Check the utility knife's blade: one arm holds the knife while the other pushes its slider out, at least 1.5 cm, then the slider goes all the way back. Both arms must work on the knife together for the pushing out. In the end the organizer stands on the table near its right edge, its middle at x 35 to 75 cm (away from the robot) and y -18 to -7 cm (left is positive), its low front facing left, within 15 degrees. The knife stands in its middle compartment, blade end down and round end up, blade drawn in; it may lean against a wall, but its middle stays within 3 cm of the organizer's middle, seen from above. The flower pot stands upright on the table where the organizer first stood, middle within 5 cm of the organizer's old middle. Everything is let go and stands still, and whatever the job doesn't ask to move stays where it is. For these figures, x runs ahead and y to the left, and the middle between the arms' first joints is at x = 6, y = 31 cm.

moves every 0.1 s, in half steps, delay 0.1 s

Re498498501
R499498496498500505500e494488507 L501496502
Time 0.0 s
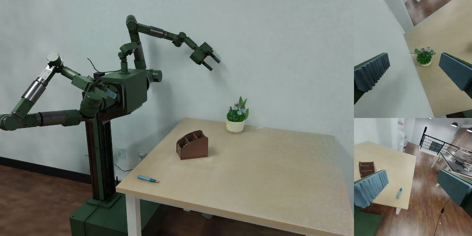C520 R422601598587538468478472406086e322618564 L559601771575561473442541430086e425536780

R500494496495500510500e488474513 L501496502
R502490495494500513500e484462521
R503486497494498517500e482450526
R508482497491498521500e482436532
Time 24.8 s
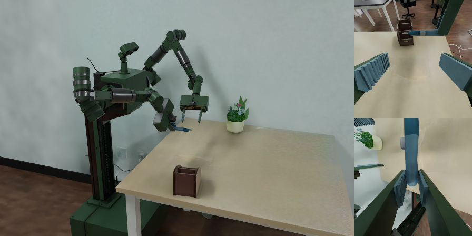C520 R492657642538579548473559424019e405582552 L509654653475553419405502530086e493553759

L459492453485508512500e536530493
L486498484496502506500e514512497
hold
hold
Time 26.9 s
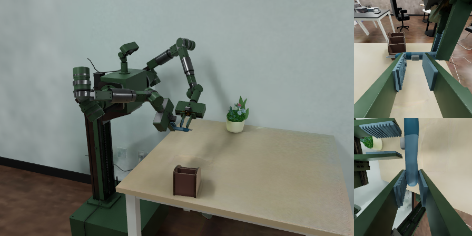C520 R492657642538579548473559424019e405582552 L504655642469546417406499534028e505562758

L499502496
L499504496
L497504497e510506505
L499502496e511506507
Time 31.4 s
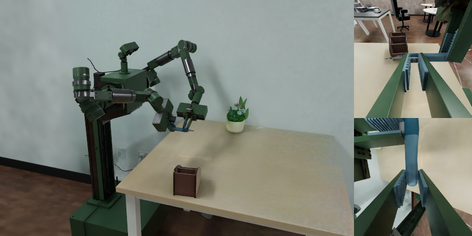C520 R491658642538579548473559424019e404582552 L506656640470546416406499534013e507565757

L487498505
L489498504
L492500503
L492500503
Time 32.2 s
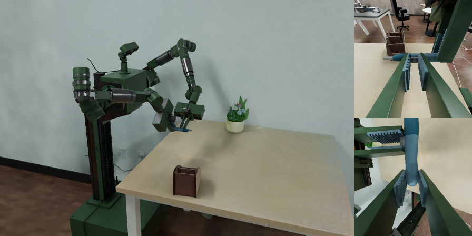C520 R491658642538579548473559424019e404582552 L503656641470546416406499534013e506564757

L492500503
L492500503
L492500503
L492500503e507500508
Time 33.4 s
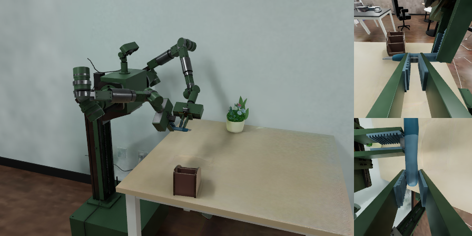C520 R491658643537579549474559424019e405582552 L502656642471546416405500532013e507563759

L494500500
L494498500
L494498500
L494498500
L494498500
L494500500
L494500500
L494498500
L494498500
L492498501
L499498498497502499514
L505498496497502499514
L505496502500500500508
L505496509
L505494509
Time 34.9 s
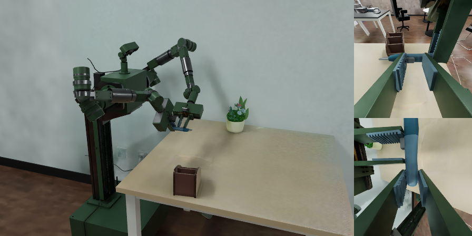C520 R492657642538579548473559424019e405582552 L501656642470546416406500533027e507563759

L503494508
L503494508500502500495
L503494508500502500495
L503496508
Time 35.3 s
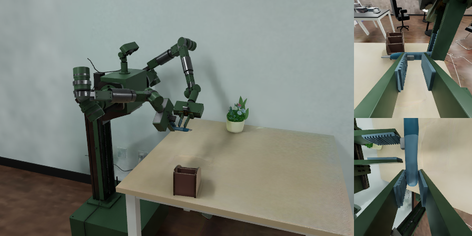C520 R492657642538579548473559424019e405582552 L502655644470546417406500534023e507562761

L502496506
L502498506
L502496506
L501496504
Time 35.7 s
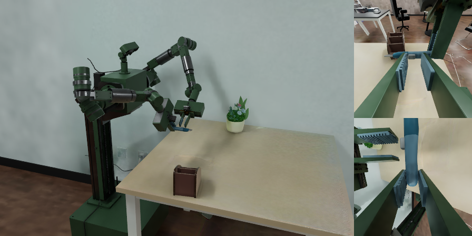C520 R492657642538579548473559424019e405582552 L503654645470546416406500534023e508561762

L500496504
L500498506
L502496506
L501496504
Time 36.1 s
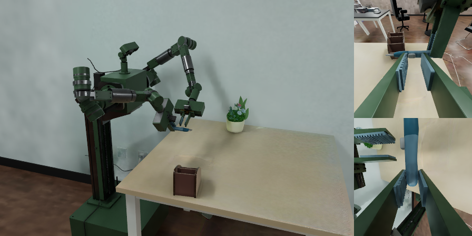C520 R492657642538579548473559424019e405582552 L504653646470546416406500534023e508561762

L501496504
L500496506
L502496506
hold
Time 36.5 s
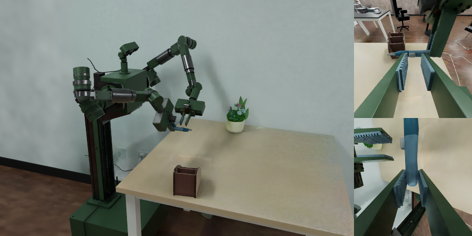C520 R492657642538579548473559424019e405582552 L504653647470546416406500534023e508560763

hold
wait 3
L511518513505494502500e496498500
L547564547523478504500e483492494
L596612597543456506500e465484485
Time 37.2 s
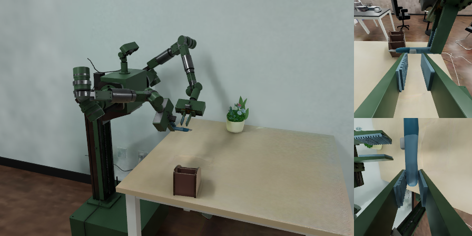C520 R492657642538579548473559424019e405582552 L509658652475551418404495527023e505559762

L642632652555434503500e450478480
L678622709558416500500e440476477
L694588752554406497500e436478477
L686540772545402490500e439482478
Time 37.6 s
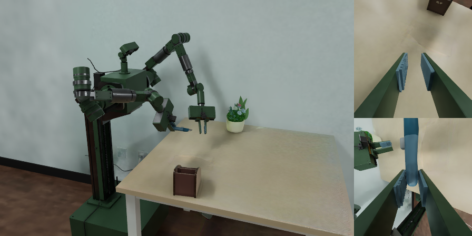C520 R492657642538579548473559424019e405582552 L544684693516581444406494465023e495555759

L654496761532410484500e444484482
L610472715520426486500e455488487
L561472629511456490500e474494493
L520486548504484494500e489496498
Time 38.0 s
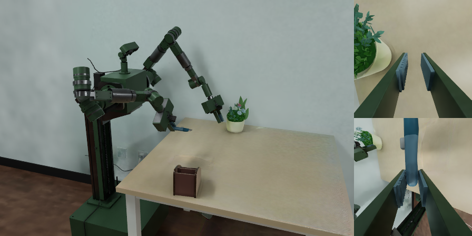C520 R492657642538579548473559424019e405582552 L569681738547585477438512422023e487553756

L503496508
hold
hold
hold
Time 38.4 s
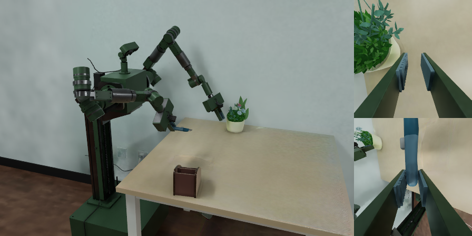C520 R492657642538579548473559424019e406581552 L569681739547585477439513422023e486552756

R502502495498498501490e503500501
R505512485488492502490e516490509
R509524471475482507490e535478521
R512530457466474511490e552468532
R511532445458470513490e561460544
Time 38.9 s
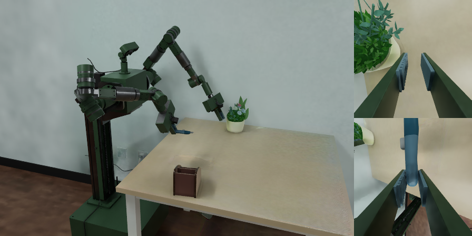C520 R494662636529587539481545413019e412578556 L569681739547585477439513422023e486552756

R512526436451464518490e570454557
R511512432449458523490e578450567
R509498433450456527490e578452578
R508480435451458529490e574454584
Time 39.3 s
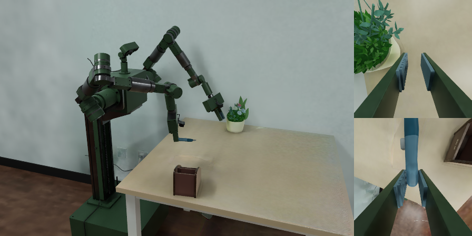C520 R496665621507599509506509401019e426568569 L569681739547585477439513422023e486552756

R506464442456460531490e569458589
R506452453461462534490e561462590
R502444465465466532490e554468589
R501442478472472529490e544474580
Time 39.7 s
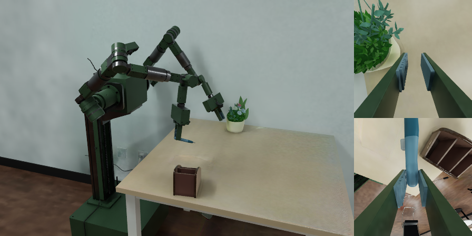C520 R496656611485596479535485407019e439561586 L569681739547585477439513422023e486552756

R500446489477478525490e534482568
R500458496484486519490e526488552
R500474500492492512490e514492533
R500490500497496503490e505496513
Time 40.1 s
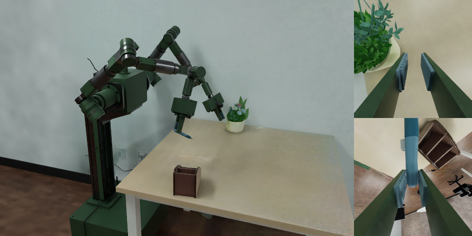C520 R496647609474590465548481414019e444558597 L569681739547585477439513422023e486552756

hold
hold
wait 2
R498506490494496502490e506502504
R497520463480484510490e516506515
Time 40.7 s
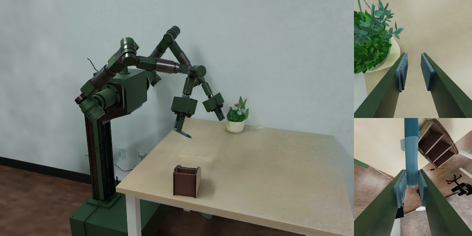C520 R496647608475590463549479415019e446557600 L569681739547585477439513422023e486552756

R493532430465468520490e529512528
R496532408452456526490e539516537
R504522401445448531490e544520543
R516508405443442536490e545522547
